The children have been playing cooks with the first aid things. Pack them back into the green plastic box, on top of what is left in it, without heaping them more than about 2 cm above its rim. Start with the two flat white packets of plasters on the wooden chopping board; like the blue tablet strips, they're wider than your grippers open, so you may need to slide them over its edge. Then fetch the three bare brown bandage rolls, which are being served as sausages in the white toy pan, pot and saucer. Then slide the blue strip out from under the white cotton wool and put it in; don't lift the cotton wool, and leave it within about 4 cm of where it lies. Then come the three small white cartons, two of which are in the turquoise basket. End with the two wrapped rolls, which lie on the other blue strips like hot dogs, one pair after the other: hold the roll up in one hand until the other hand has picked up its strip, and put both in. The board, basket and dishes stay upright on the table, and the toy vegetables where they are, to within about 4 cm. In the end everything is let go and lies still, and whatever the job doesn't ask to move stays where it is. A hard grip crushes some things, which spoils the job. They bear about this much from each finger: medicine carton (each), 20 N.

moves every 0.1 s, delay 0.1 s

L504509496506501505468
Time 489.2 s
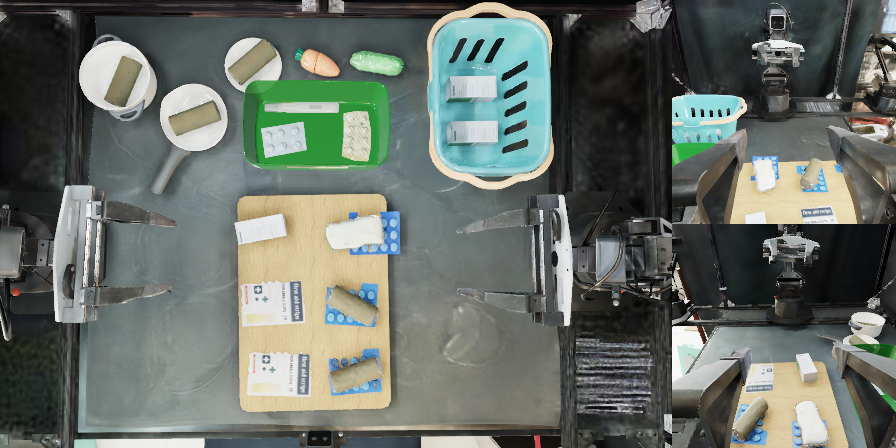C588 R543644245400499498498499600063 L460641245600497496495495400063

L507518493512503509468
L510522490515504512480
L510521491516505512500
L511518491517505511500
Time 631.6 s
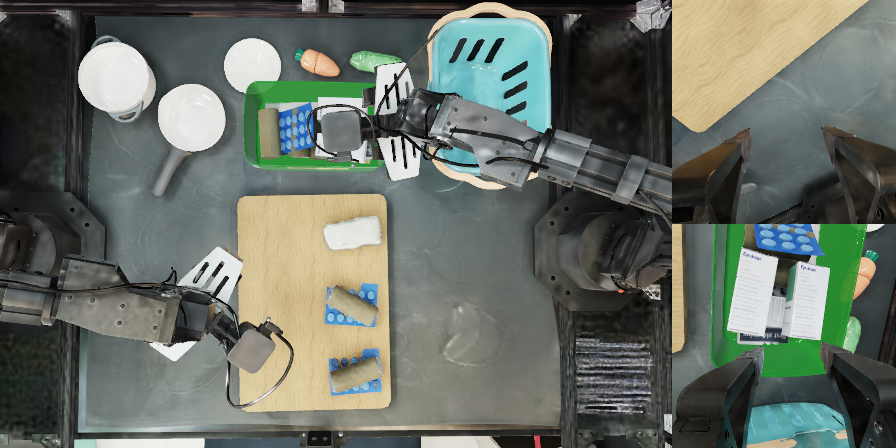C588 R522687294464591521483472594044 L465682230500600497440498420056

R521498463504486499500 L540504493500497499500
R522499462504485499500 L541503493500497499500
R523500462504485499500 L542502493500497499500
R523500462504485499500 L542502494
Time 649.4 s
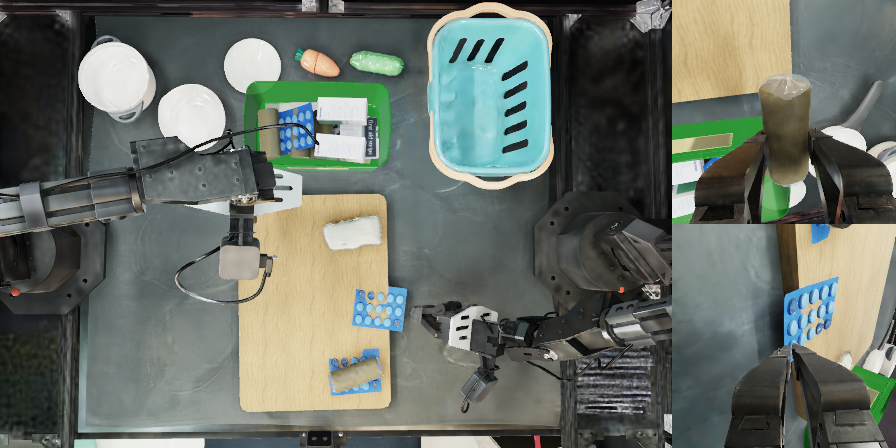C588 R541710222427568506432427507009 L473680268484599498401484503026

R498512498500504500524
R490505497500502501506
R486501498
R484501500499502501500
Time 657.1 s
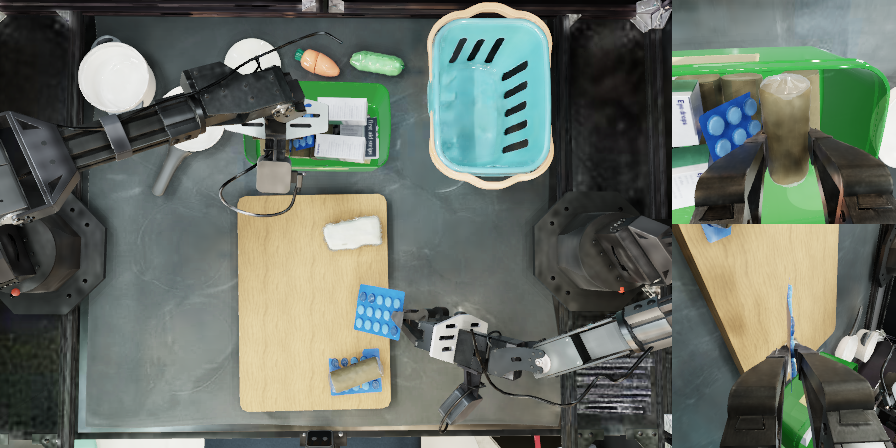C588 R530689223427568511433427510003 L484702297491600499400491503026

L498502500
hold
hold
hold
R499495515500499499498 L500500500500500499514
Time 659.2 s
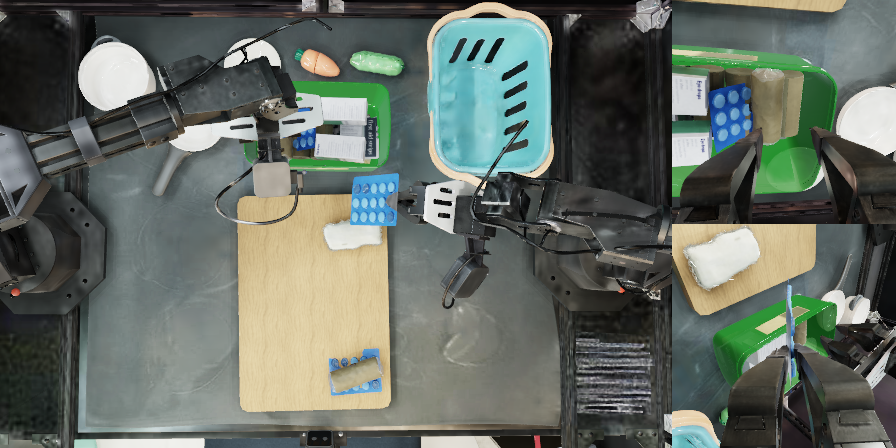C588 R527673266431572505428430501003 L481688292491600496401491488037

R496488539497500498498 L491487458500489496500
R497492529497501499498 L494491468500493497500
R497493528497500499498 L493494468500493498500
R496491530 L490495465500491498500
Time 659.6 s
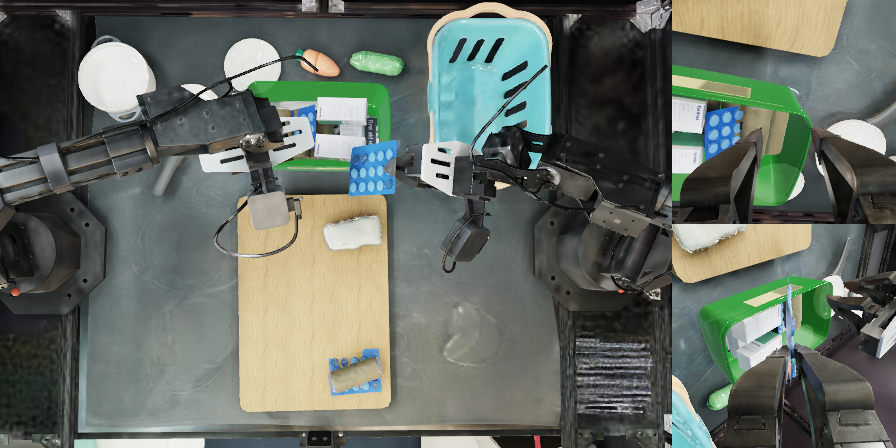C588 R526670277432573504427432501003 L478685281494600496403493476037

R496489539498499498498 L489495458499490498500
R498493529 L493495468499494498500
R497501527 L492497469499494498500
R496508528499498499498 L490497465500491498500
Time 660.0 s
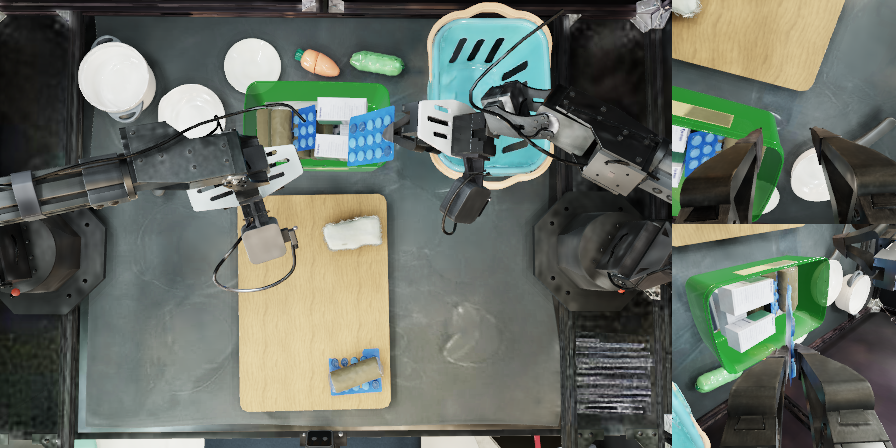C588 R525667288433574502426433500003 L475684269495600494406494466037

R497511536499498498498 L488497458500490498500
R498509527 L493497467500494498500
R495516513 L492498469499494498500
R491524503499499500498 L490498466499491498500
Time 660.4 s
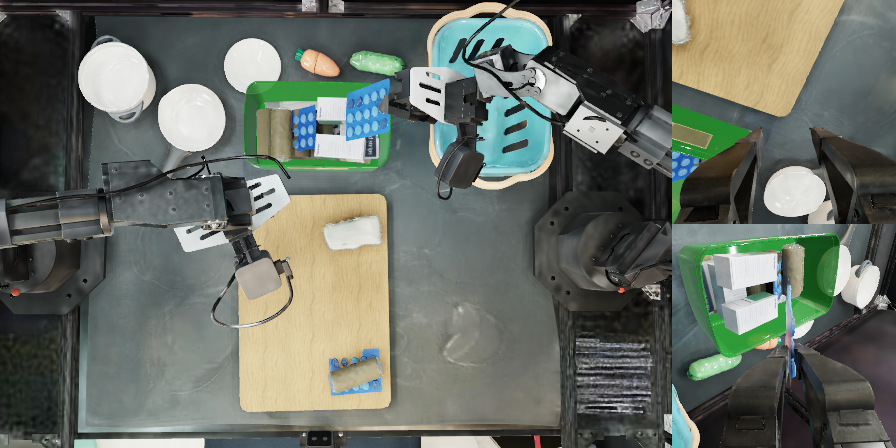C588 R524671298435576501424435499003 L472683258497600494410495456037

R489532501 L487497459499490498500
R493527497 L491498468500494498500
R492523496 L491498469500494498500
R489521496 L490499466499491498500
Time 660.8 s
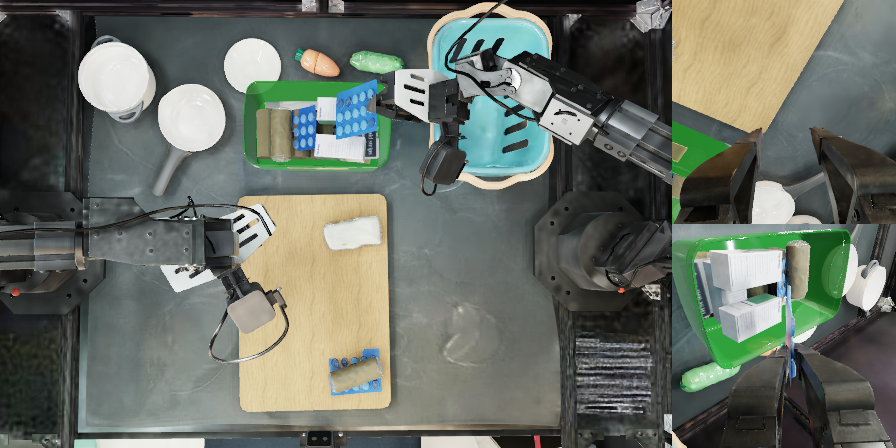C588 R520678299434575502425434498003 L468682246500600494416497446037

R487523496 L488499459499490498500
R490517496 L491499469500495499500
R495512497 L491499469500494499500
R499509497 L490499467500491498500
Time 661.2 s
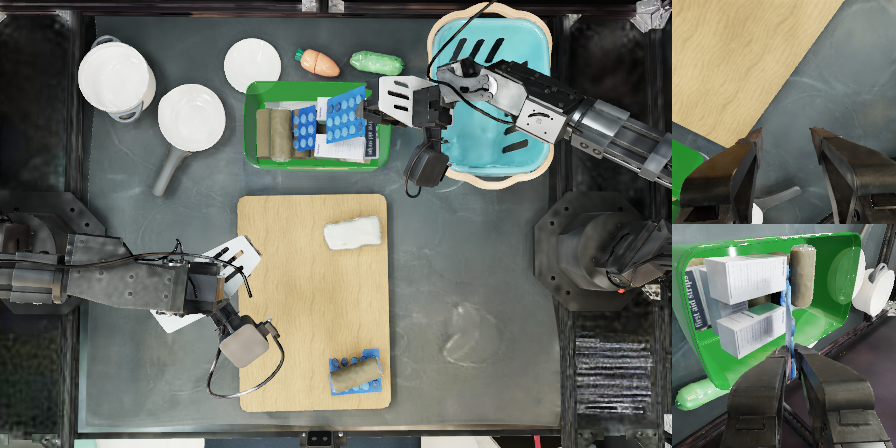C588 R517683299434575501425434498003 L465682235502600494422497437037

R500509498 L487499460499490498500
R501508497 L491499469499495498500
R502508496 L491499471500494499500
R502506496 L490499468500491499500
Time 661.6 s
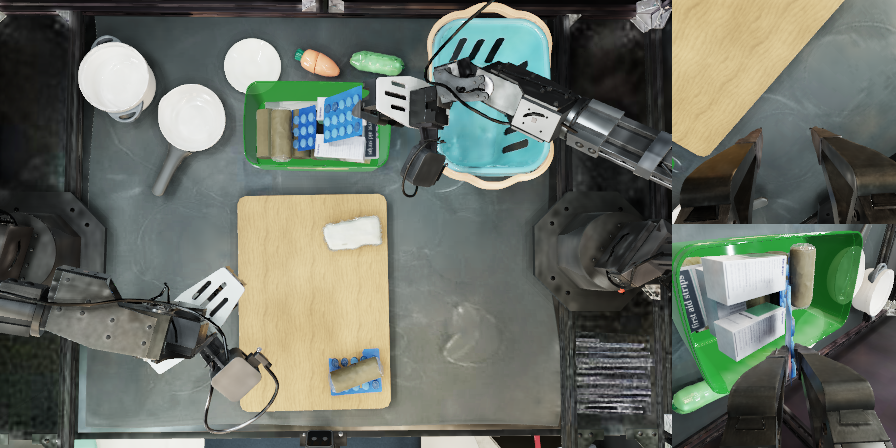C588 R516684299434575501425434498003 L462681224504600494429498429037

R502507495 L488499463500492498500
R502506496 L490500469500495498500
R502505496 L493500476500495498500
R502505496 L495500479500495499500
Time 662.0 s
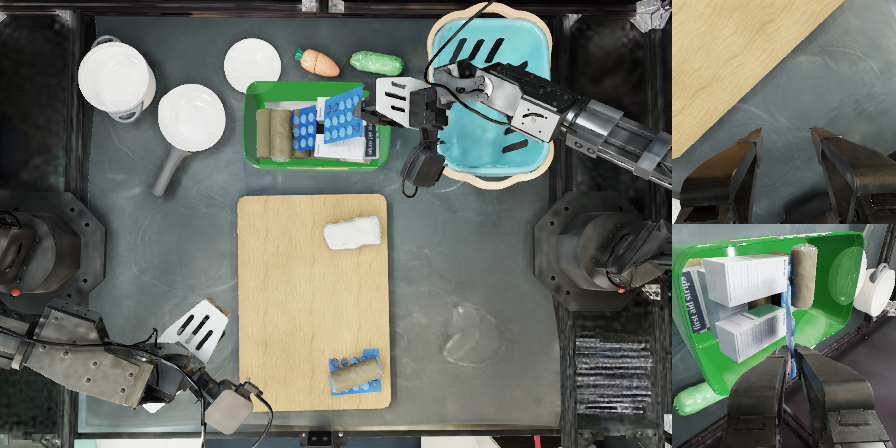C588 R516685299434575501425434499003 L458681213506600494436499423037

R501503497 L495500482500496499500
R500501498 L496500483500497499500
R501501499 L498500485
R501501499 L499499487500498499500
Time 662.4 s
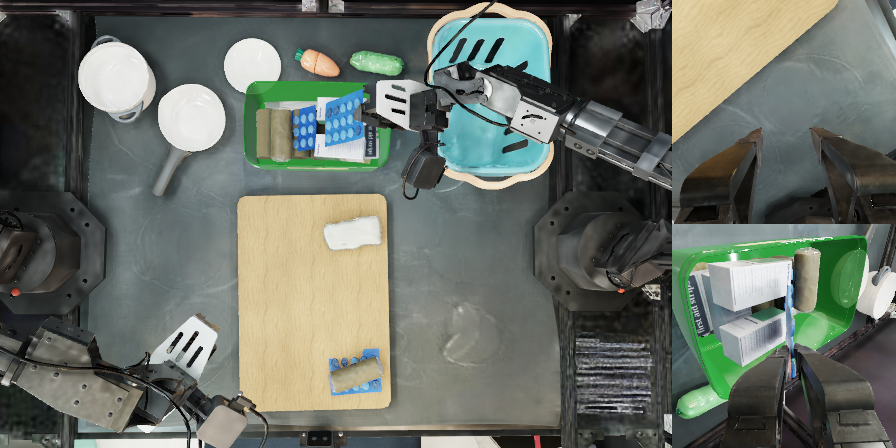C588 R516686298435576500424435499003 L456681208506600494440499420037

R500500501 L501499488500498499500
L501499488500498499500
L501500488500498499500
L501500489
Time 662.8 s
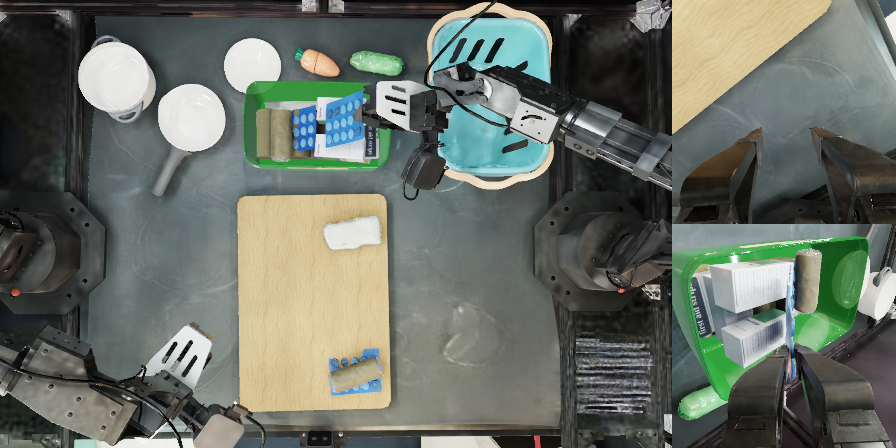C588 R517686298435576500424435499003 L455680205506600494443499418037

L503500492
L504500494
L504500495
L504500495
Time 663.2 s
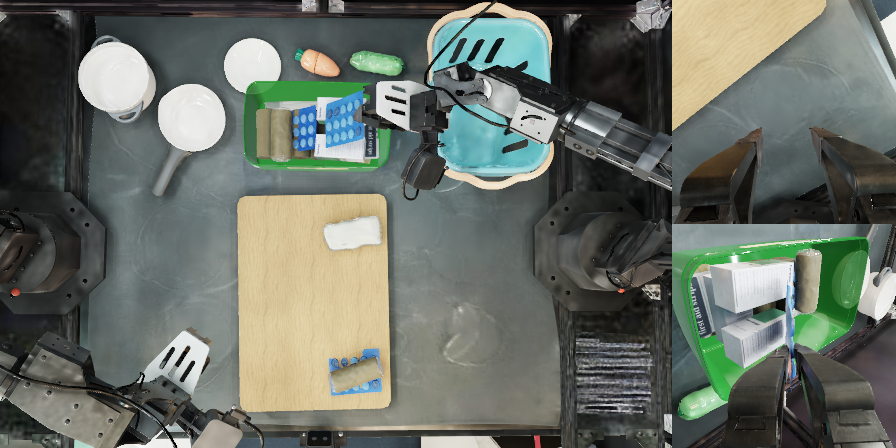C588 R517686298435576500424435499003 L455680204506600494443499418037

L504500495
L503499497
L502499498
hold
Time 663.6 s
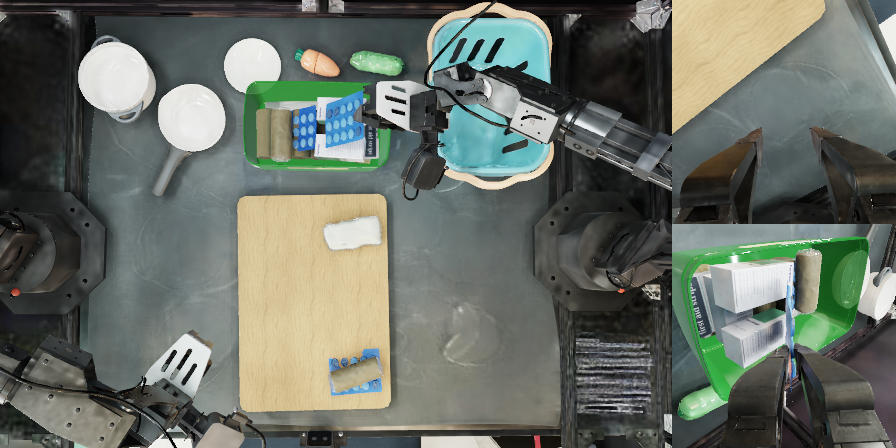C588 R517686298435576500424435499003 L456680203507600494443499418037

hold
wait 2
R500505500500500493528 L515502497500493499519
R501511500499500486528 L530505494499486498519
R500509499500499488520 L526504496499488498511
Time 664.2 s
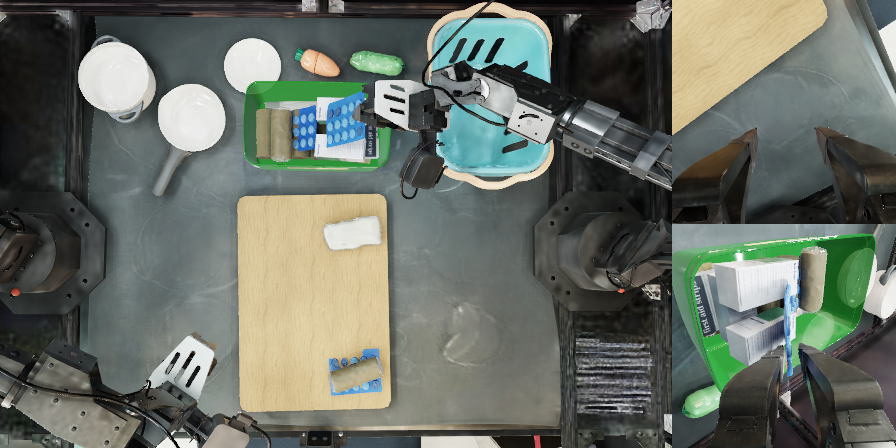C588 R517688298440580500420440501026 L460681201508600495449500414055

R503511499501498488500 L529504498499488498500
R507514501501499487500 L535504496500485498500
R506512500501499489500 L531504497500487498500
R510505500501498493500 L532503497499487498500
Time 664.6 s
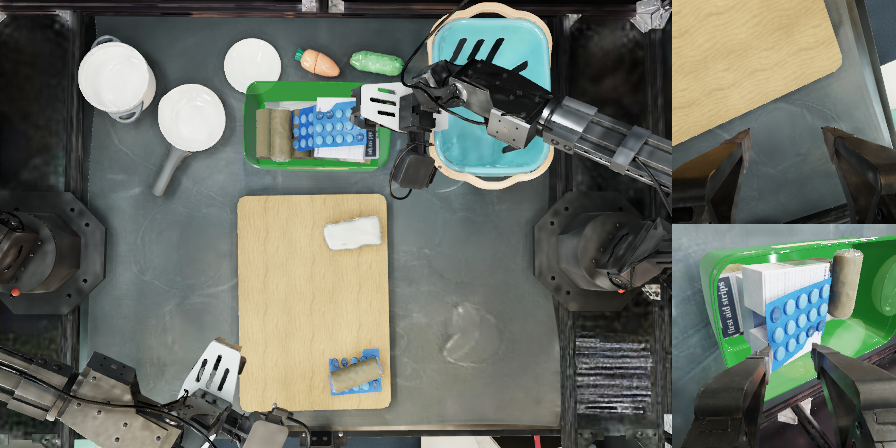C588 R519693298453588499412453501029 L470683199511599496463500407056

R514500500501499496500 L536504496499485498500
R513497501 L531502498499487498500
R512484496 L532502499500486498500
R511471490501499499500 L536503497500484498500
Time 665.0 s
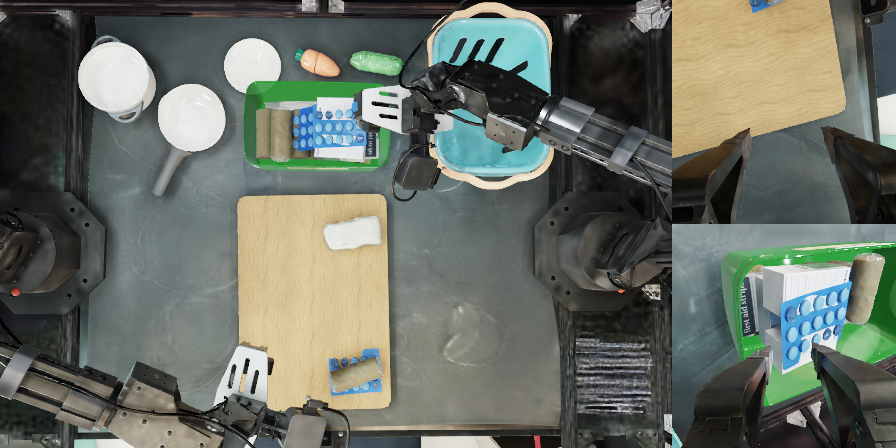C588 R522693297456590499410456499029 L482685196514599497479500402056

R509472489 L531503499500487498500
R510479479 L529501499499488498500
R511483470 L529500499499488498500
R515486462 L532501499500487498500
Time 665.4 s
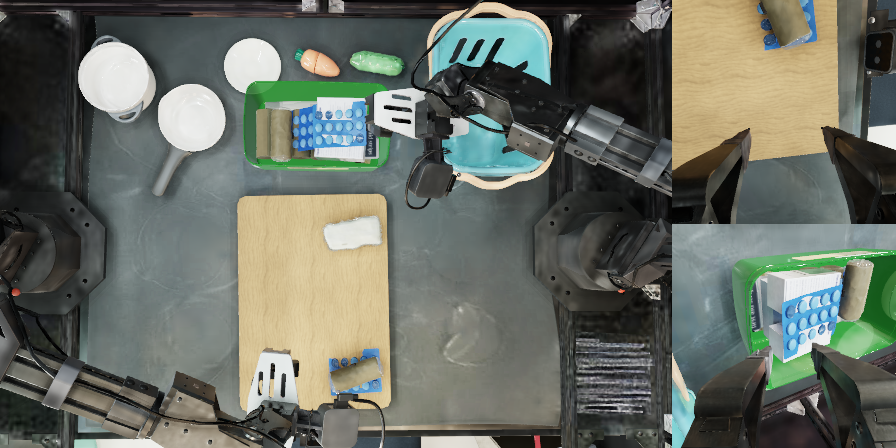C588 R526685291457590499410457499029 L493687194516599499495500400056

R511492473 L522499501500491498500
R512497473501498500500 L522499501500491498500
R515500468 L526498500499489498500
R517500461 L531499499499487497500
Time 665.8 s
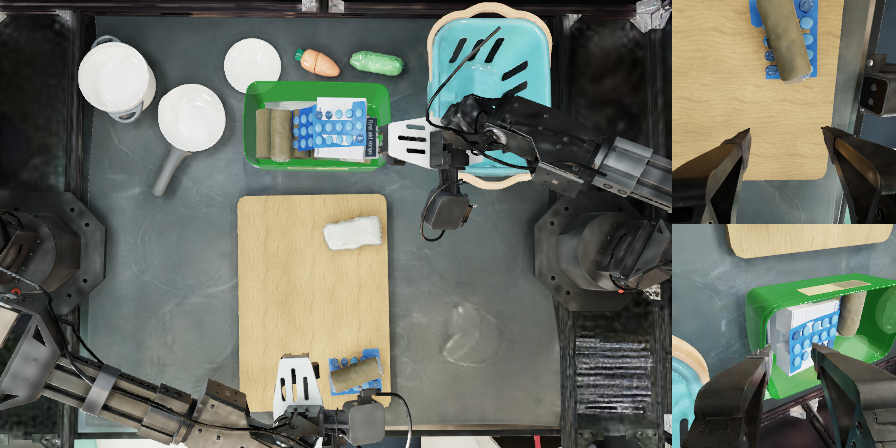C588 R530683281457590499410457498029 L501689192517599501507500400056

R513501472 L521498502500490498500
R513501473 L521497502500491498500
R515502469 L525497501500489498500
R517501461500498500500 L529497500500488498500
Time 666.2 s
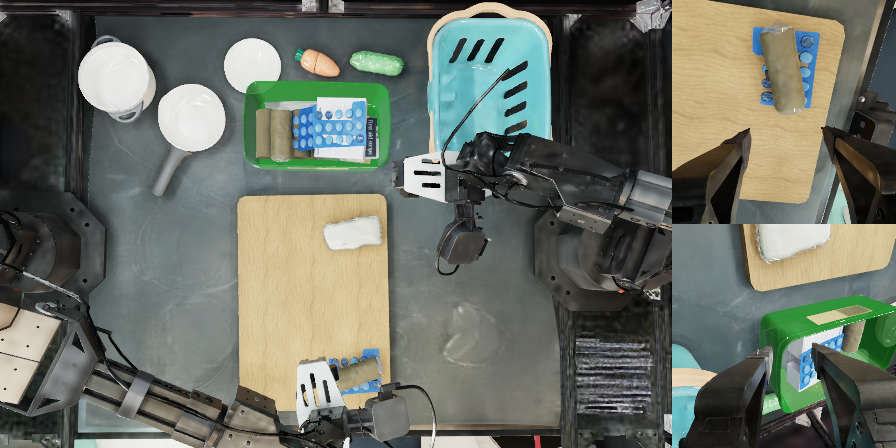C588 R535683270456590499410456499029 L510691191518598503520499402056

R512502472 L521496503500491498500
R513503474 L510494504500496498500
R515503471 L504493504
R517502462 L503492505
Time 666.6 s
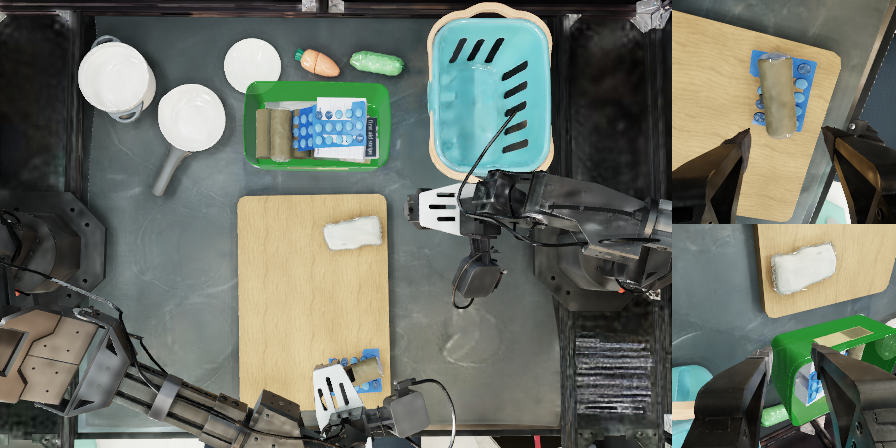C588 R539683260456590498410456498029 L514692191519598504526499403056

R512502473 L503493504
R513504474501497499500 L503493504
R515505471 L502493504
R517504462 L501494503
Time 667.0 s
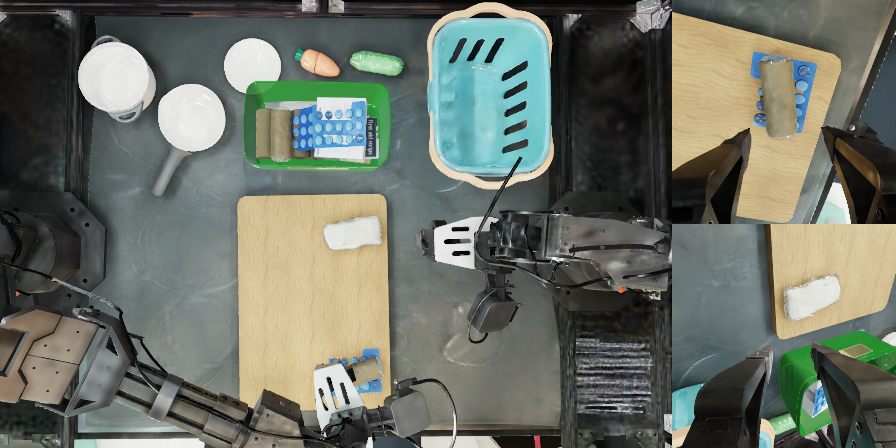C588 R543683249456590497410456498029 L515691191519598505526499404056

R513504473 L501494502
R513504475502498499500 L500495500
R515504472 L500495500
R518505462501497499500 L500495500
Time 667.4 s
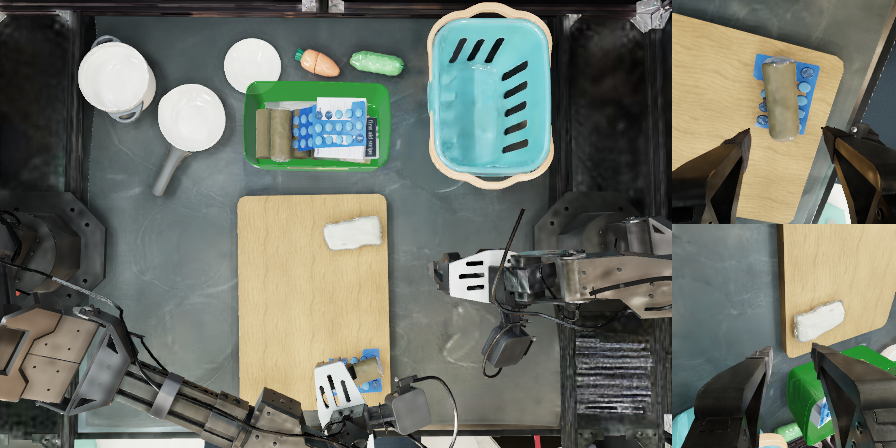C588 R548683238456590497410456498029 L515691192519598505527499404056

R513504474501497499500 L500495500
R513504476502498499500 L500497500
R514504474
R515504467502497499500
